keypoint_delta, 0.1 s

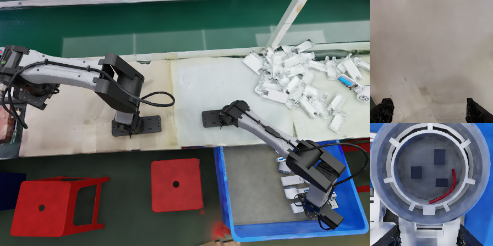R 568 1038 -92, 44 89 -10, 18 -20 -96, 41. L -457 662 287, -30 95 13, 40 0 92, 64. Camera 859, 0 96 28, 100 0 0

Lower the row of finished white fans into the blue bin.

R508510491515488449499502528 L500500500502500504498500496
